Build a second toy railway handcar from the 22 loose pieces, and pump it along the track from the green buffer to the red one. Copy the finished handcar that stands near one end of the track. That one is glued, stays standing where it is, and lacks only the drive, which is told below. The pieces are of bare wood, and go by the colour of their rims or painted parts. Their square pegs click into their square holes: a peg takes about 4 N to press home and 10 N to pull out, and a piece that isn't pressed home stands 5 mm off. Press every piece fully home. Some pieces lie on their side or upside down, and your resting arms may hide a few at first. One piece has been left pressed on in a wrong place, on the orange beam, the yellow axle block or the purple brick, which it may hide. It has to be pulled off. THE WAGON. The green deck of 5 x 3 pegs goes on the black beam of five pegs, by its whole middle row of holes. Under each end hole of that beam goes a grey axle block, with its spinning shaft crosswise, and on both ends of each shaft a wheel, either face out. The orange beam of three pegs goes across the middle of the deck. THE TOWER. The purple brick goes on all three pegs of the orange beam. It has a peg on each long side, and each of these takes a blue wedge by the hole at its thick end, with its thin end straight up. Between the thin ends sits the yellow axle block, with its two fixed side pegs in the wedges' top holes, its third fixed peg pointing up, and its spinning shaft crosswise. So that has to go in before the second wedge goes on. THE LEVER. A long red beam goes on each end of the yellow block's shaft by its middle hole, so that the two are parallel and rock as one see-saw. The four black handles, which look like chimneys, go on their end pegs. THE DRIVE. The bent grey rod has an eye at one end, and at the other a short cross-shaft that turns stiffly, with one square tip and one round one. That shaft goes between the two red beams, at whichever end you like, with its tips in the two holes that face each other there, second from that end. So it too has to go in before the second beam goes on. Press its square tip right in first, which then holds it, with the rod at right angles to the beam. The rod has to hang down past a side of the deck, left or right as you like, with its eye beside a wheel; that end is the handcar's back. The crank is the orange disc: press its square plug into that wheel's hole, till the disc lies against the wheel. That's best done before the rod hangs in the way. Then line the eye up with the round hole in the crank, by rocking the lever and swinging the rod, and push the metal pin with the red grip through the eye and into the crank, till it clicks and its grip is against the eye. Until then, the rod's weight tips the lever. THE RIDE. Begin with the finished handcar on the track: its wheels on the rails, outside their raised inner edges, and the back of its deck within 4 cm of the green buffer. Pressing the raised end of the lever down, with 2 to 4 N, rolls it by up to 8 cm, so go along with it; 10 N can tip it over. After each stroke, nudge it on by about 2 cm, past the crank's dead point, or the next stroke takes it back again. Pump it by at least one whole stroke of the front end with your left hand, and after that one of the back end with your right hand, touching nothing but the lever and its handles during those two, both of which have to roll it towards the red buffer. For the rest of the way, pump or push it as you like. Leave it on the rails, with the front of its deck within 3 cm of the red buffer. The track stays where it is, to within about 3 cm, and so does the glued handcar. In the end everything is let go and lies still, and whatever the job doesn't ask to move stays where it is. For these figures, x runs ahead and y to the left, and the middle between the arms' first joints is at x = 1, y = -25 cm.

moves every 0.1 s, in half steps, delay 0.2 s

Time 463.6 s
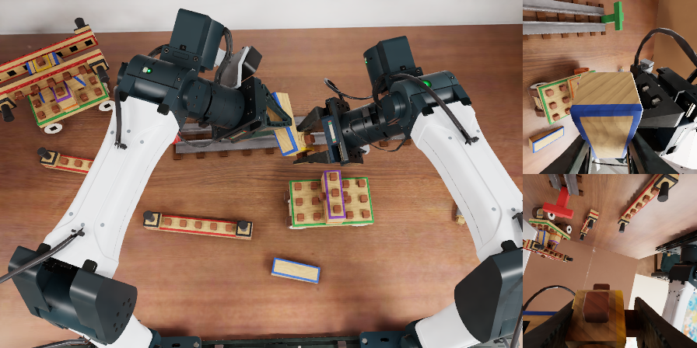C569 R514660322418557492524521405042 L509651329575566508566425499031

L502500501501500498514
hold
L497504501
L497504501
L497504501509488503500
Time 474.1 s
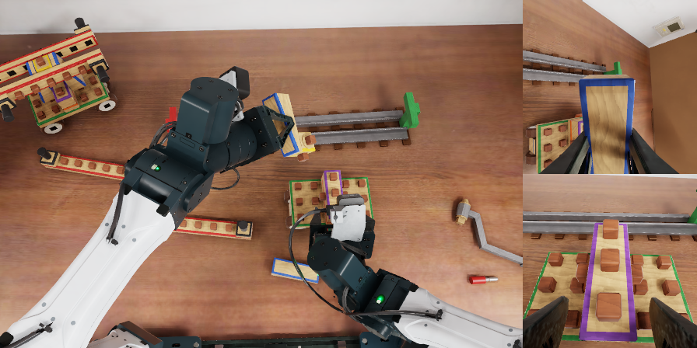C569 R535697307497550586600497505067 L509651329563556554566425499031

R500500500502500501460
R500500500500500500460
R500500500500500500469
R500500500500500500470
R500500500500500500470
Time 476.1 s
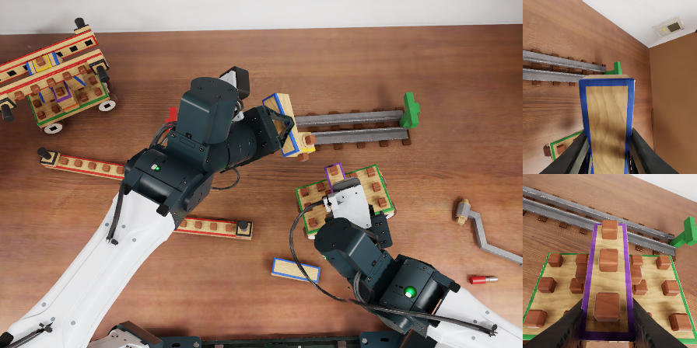C569 R537679304497564577590469529031 L509651329563556554566425499031

R490432511503442450490
R492438510502440452490 L504486495507508509490
R493444508502438452490 L506472487514516520490
R494448504504434453490 L501508460501530539490
R494450504503432455490 L495554435484542552490
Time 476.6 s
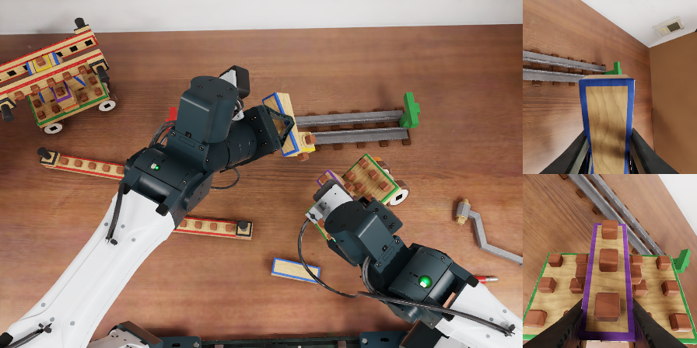C569 R538677302494573568557446562031 L509648328563557553568427497031

R496454501504430457490 L494596413463552551490
R496456499504428459490 L501608401449558542490
R498462495505426461490 L527580404449566514490
R500466494506424464490 L554548411448570490490
R501472490507422467490 L578520428461560472490
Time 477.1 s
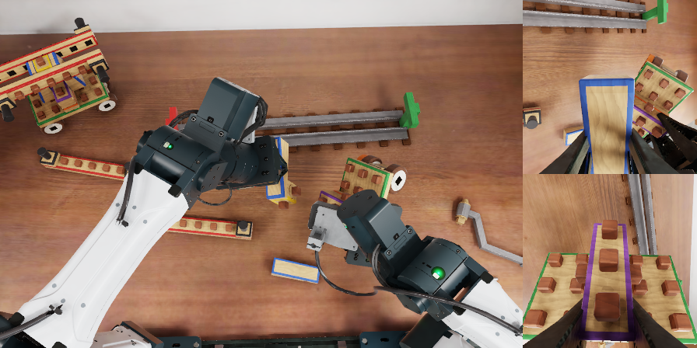C569 R541678299490582557508443582031 L507665311550585513586450494031

R503478484509420469490 L589506438473550461490
R500486481509416474490 L575504442483532469490
R499500478507416473490 L556508448488520479490
R480494495506428477490 L528514455489512490490
R461478516504440482490 L507520462486506497490
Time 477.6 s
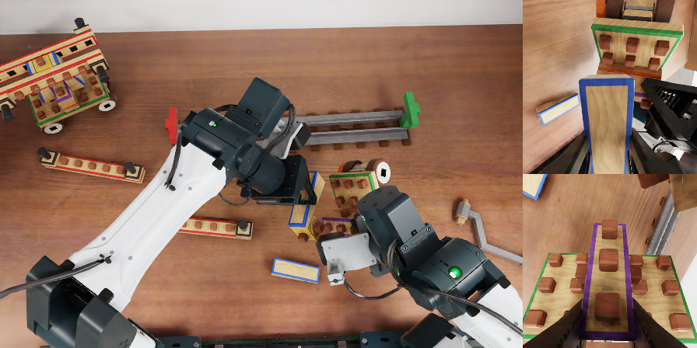C569 R543680294483586548458449575031 L522667302563577486574436479031

R451462536507460492490 L498516474487502500490
R448440547512476502490 L498514476489502500490
R458436541516488508490 L497514478489502500490
R471442530516494510490 L498510480492502499490
R478452520512496508490 L498504487
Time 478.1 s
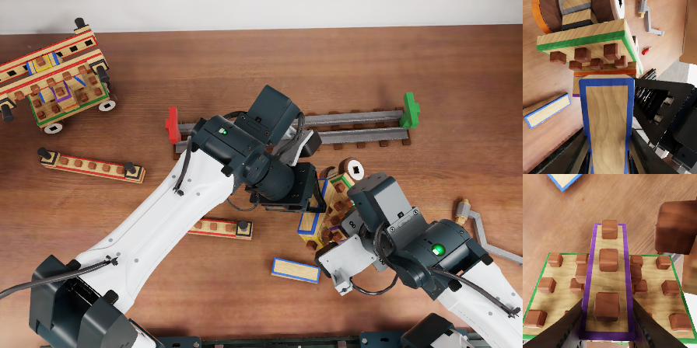C569 R539681297482590540436458564031 L523669299563576482573435480031

R479456518512496508490 L499500491
R481456517512496508490 L499496496
R481456517512496508490 L498494499
R485462514510498508490 L498496499
R489476507506498506490 L498496499
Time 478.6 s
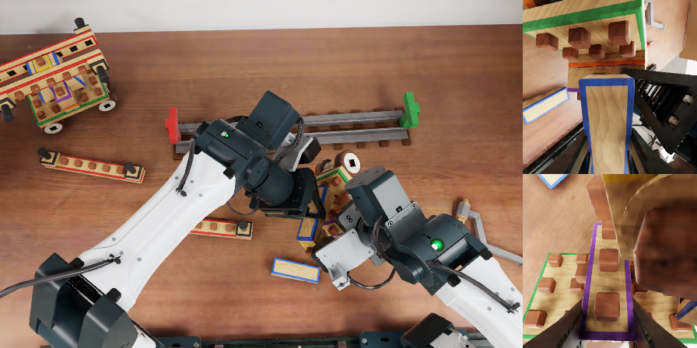C569 R538678299480588542436456562031 L523670298563575479573434482031

R495490502
R497496501
R497494501
R499496502
R499496502
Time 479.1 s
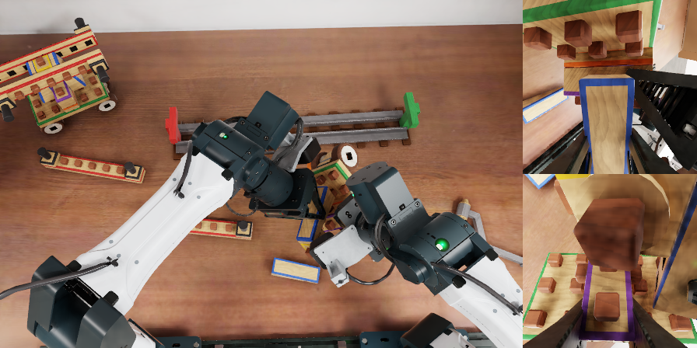C569 R537676299478587544436453561031 L523670297563575480573434481031

R499496502
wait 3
L502502501
L504506499499500497490
L505508498
L504508495
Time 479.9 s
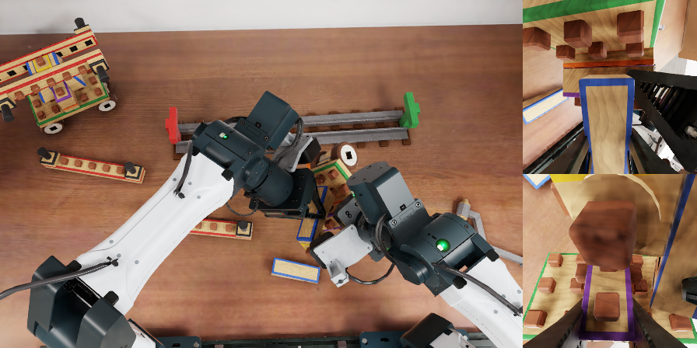C569 R536675299477587544436452561031 L523670298564575480572433481031

L505506498
L504506499
L504508501
L504510501
L504508501
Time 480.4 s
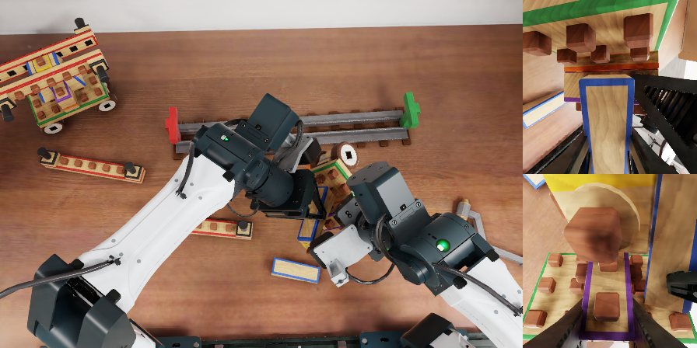C569 R536675299477587544436452561031 L523672298564574481572433481031

L503508499
L503508499
L503508499
L502506501
L502506501
L502506501
L502506501
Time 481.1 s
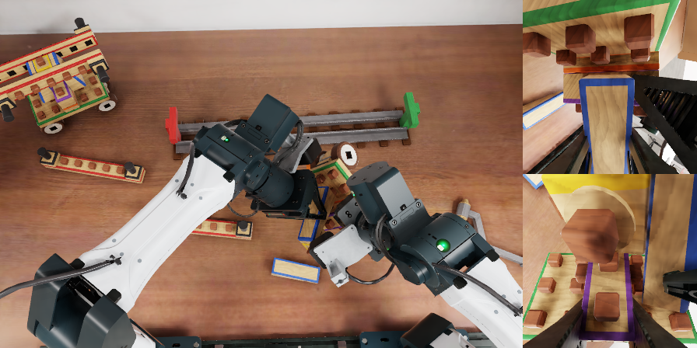C569 R536675299477587544436452561031 L524672298564574480571433481031

L501510503
L502514505
L502516507
L500516506
L500516506
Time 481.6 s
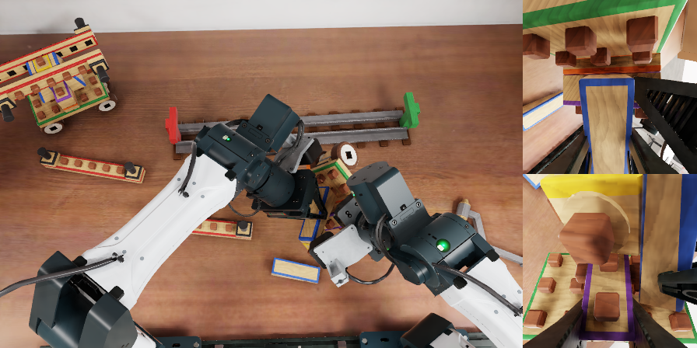C569 R536675300477587544436452561031 L524673298565574480571432481031

L500518506
L500522506
L500524506
R497500497 L498524506
R497500497 L496524505
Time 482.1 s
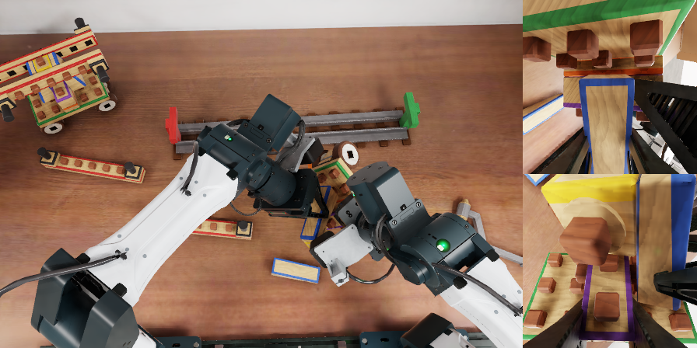C569 R537675300478587545436453561031 L525673299565573480570432481031

R494500498 L496524505
R494500498 L496522505
R494500498 L496522505
R494500498 L496522505
R494500498 L496522505
R494500498 L496522505
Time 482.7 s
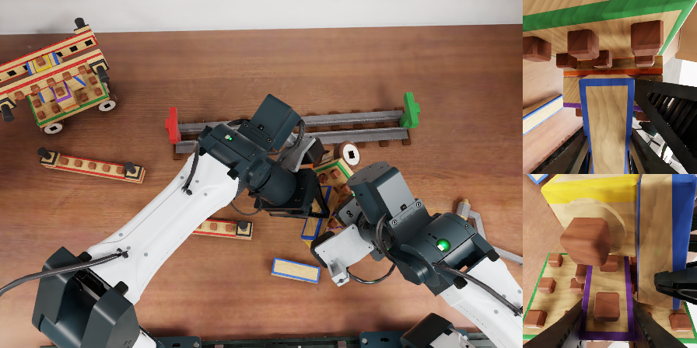C569 R537675300479587545436453561031 L525673299566572479570431481031

R494500498 L494524504
R494500498 L494526504
R494500498 L492528506
R494500498 L492530506
R494500498 L492532506500500506490
R496500499 L490532505502500507490
R494500498 L490532505501500509490
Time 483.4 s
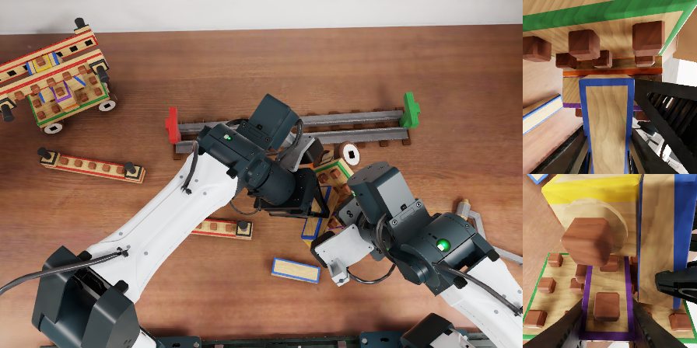C569 R537675300479587545436453561031 L525673299567571479568429482031

R494498498 L490530505500500511490
R494498498 L490530505502500511490
R494498498 L489530507502498511490
R494498498 L489530507502498511490
R494498498 L489530507502498511490
R494498498 L490530505502498511490
R494498498 L490530505502498511490
R492496497 L495518502497498501490
R490492499501498504490 L501508498493496491490
R490492499 L501508498489498490490
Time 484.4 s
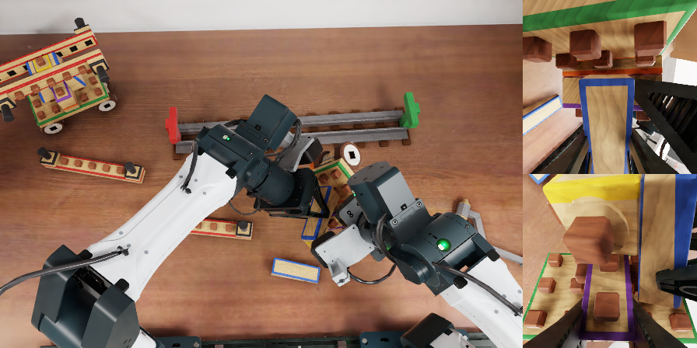C569 R538676300479587544436454561031 L525674299568569478567428482031

R487492500502496505490 L501508498484500490490
R487490500502496505490 L500508500482504490490
R490490499 L501510498479508488490
R490492499 L503510499481512489490
R491490501 L506506502483514488490
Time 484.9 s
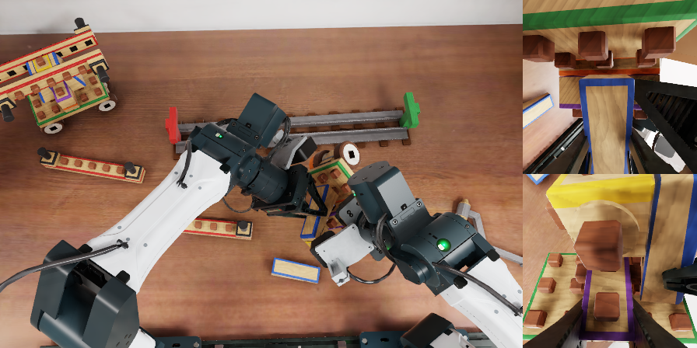C569 R537675300478587544437453561031 L524674299574561472561421491031

R494490504 L506504506487512489490
R494488504 L506504506488512487490
R485476512510500508490 L509508499487514489490
R477466517512500513490 L511512493488514492490
R477466517512500513490 L513512494493512495490
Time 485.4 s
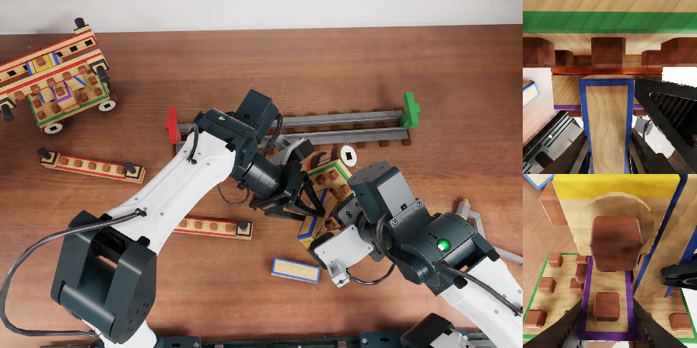C569 R536675299477587543436453561031 L524674299577549459554416500031

R471458522516500516490 L515514486496508499490
R466452524517498519490 L518514479497506501490
R461446527518498521490 L520516473497506503490
R460448524517498523490 L517516470494506504490
R459448520515498524490 L513518469490506505490
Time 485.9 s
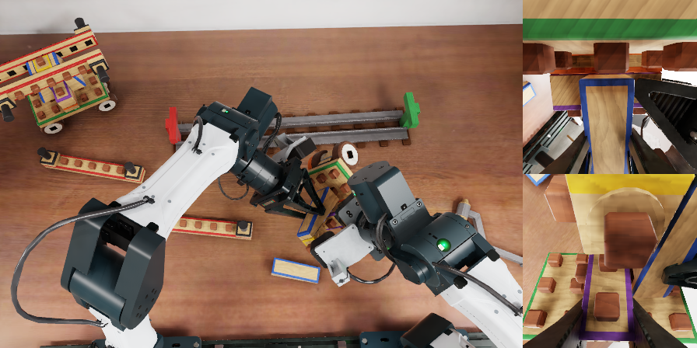C569 R537675300478587545435453560031 L524674300577547458551414499031

R459450520514498526490 L512520470489504502490
R459450520514498526490 L514518467490502503490
R457450519514498526490 L514514465494502506490
R457450519512500527490 L514514467494508511490
R458450517512502527490 L515512469493514514490
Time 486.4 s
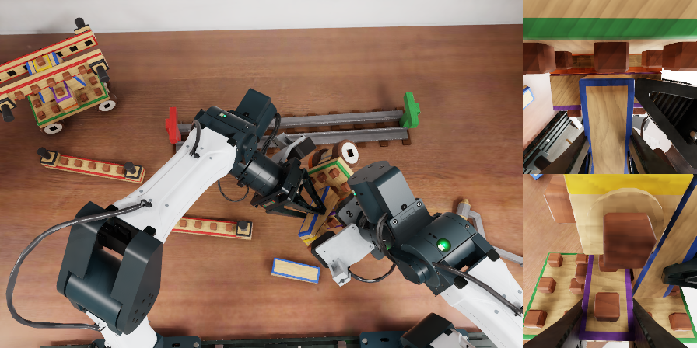C569 R537675300479586546434453558031 L524674300579546460550413499031

R458450517512502527490 L516514474490516511490
R463450521513502524490 L518518479490518505490
R466450520516500522490 L521520476491512501490
R465450522516500522490 L523520472494506498490
R466452520514500522490 L519518469493504502490
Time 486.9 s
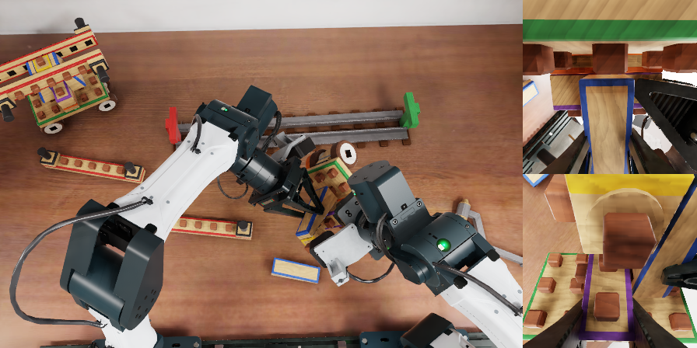C569 R536675300477586545436452560031 L524674299576549457553415498031

R462452517513500524490 L516518467490506505490
R461452516512500525490 L516518467490506505490
R461452516512500525490 L516516467490506505490
R461452516512500525490 L516518467490508505490
R461452516512500525490 L516516467489508507490
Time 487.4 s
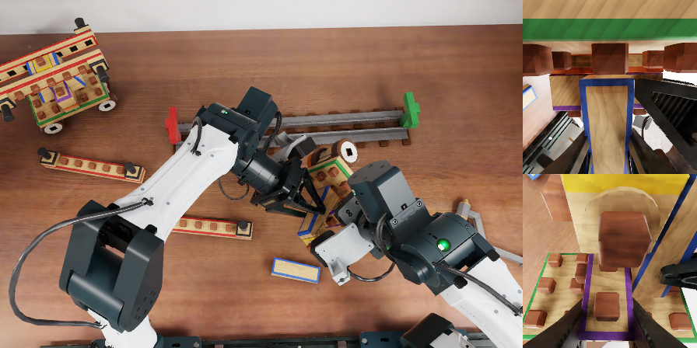C569 R537675301478586546434452558031 L524674300577548458551414497031

R461452516512500525490 L516516467490508505490
R461452516512500525490 L516516467490508505490
R469464510507502522490 L513514475492506506490
R475472504505502517490 L511512481494504504490
R480478502502502513490 L510510484494504504490
R483482500502502511490 L509510486496504505490
R486486497500502511490 L508508488
R489490496499504508490 L507508492499502504490
R494494494498504506490 L506506494
R496498492497504503490 L505506498
R500502489495504502490 L504504499501500503490
R501504490496504501490 L504502501
R500502489 L504504501
R500502489 L504502501
R501502490 L504502501
R501502492 L504502501
R499502491 L504502501
R501502492 L504502501
R500500494 L503502503
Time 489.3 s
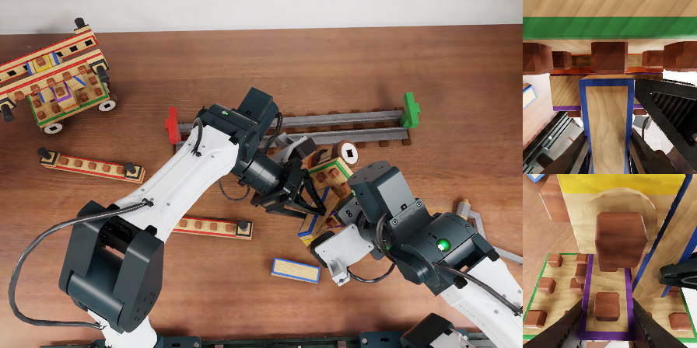C569 R537675300478587545436453560031 L524675299577548458552415498031

R500500494 L503502503
R499500496 L503502503
R499500496 L501502503
R481480506505496510490 L505504491499504504490
R469464517511496518490 L507506481495508507490
R464460517512496519490 L507506479495508509490
R460448524517496523490 L514510477495510507490
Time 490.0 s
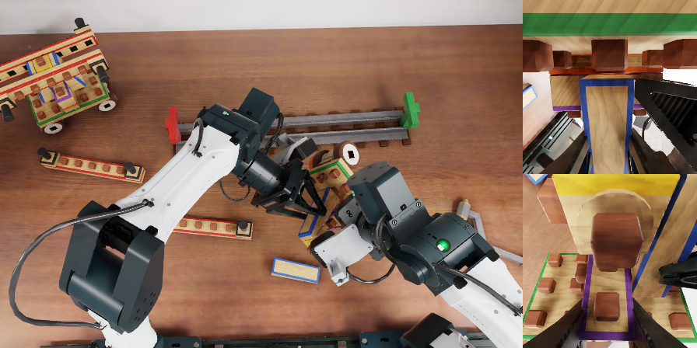C569 R537675300478587544437453561031 L524675299576549458553415498031

R455440531521496526490 L519512471494510504490
R455436533522496527490 L520514467492510504490
R455436531522496527490 L518516468489508500490
R456436529521496526490 L517520470486506497490
R456438529521496526490 L519516464489504500490
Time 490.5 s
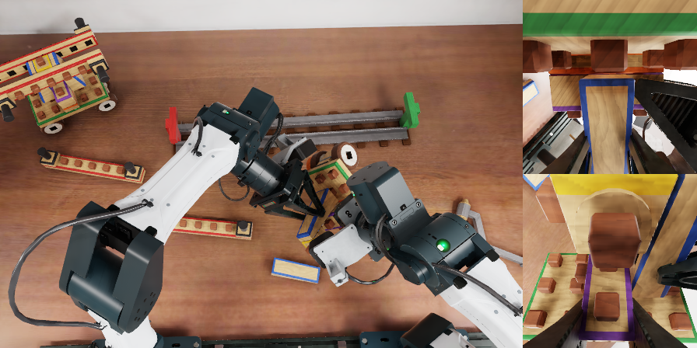C569 R536675300477587544437452561031 L524674299576550458554416498031

R452438528520494528490 L519512458492502504490
R451438525517496529490 L516510459492510510490
R451438525517496531490 L517508464491518514490
R452438523517496529490 L517512470488522511490
R459438528519498526490 L519518477485522501490
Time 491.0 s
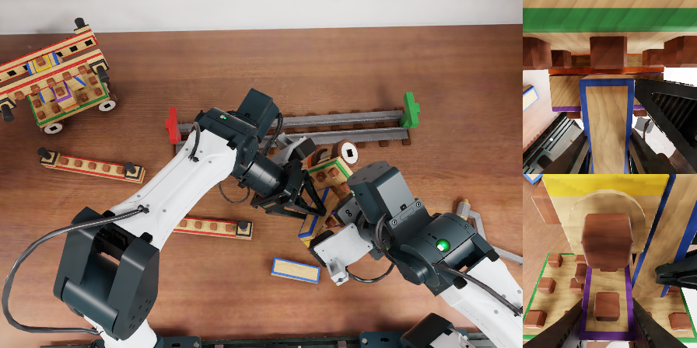C569 R536675300476586545437451560031 L524674299575552459556417497031

R460440529519496524490 L523518472489514496490
R460438529522494522490 L524518466491504495490
R459438528521492524490 L521518463491504497490
R454438524519490526490 L516516459487504502490
R452440523518492527490 L516516461486506504490
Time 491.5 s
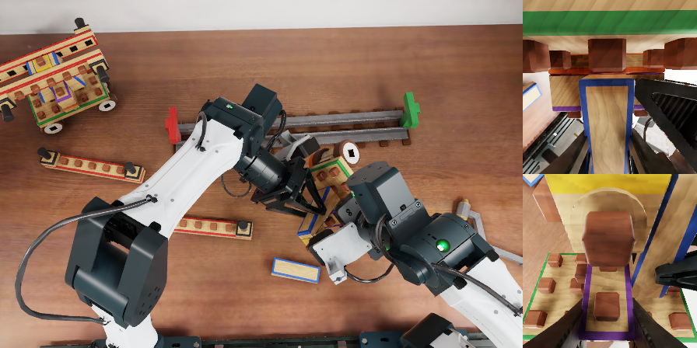C569 R537675300478586546437452561031 L524674299575551457554416495031

R452438523517494529490 L516516461486508504490
R454440524517494529490 L516514461486508504490
R454440524517494529490 L515514463486508504490
R454440524517494529490 L515514463486508504490
R452440523517494529490 L515514463486508504490
R462454517512494521490 L512512470490506505490
R471466511509496518490 L510510476492504504490
R477474507506496513490 L508508482494504504490
R479478505504496512490 L508508484495502502490
R484484503503496510490 L506506487
R487488500502496507490 L505506491497502503490
R490492499501496504490 L505504493
R493496495499496504490 L503502497499500502490
R496500494497498501490 L503502499
R501504492496498499490 L502500501501500503490
R501504492 L501500503
R501504492
R500502494
